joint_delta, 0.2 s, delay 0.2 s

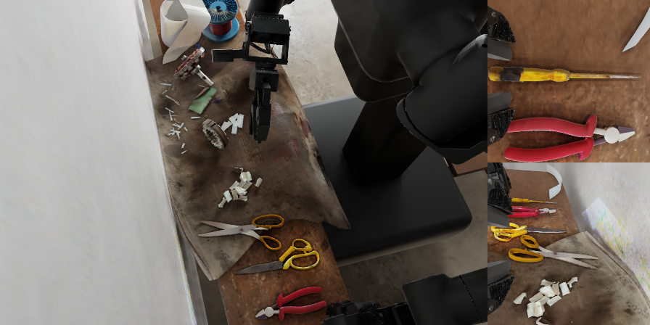R joints 28 -32 13 -136 -97 45 -33, 209 9 186, 29 73 -61, 0 -64 -77, 37. L joints 60 42 31 -120 51 48 0, 141 469 38, 29 0 -96, 0 -100 0, 36. Camera 357 449 1043, -10 -41 -91, -97 25 0

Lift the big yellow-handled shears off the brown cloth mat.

R500500500500500500500501 L496496510344535609573520
